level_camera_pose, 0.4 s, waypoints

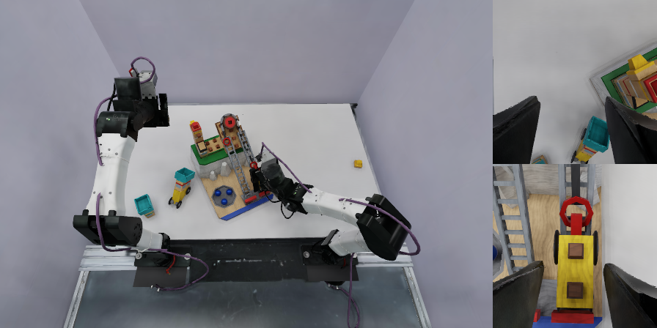R 63 846 452, -40 49 77, 89 1 46, 56. L -289 621 552, 1 60 80, 100 0 -1, 64. Camera 950, 1 86 51, 100 -1 0
R516711363460549577589501546056 L428655388501560580600500499064

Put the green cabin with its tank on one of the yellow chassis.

R524692355461553575589500546056 L418674368527575560592499460088
